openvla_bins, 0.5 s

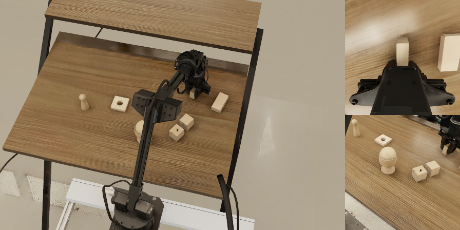R 64 -69 1423, 0 54 84, 85 45 -29, 15. Camera 1182, 0 -55 -84

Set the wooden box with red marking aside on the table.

128 131 133 128 128 128 0
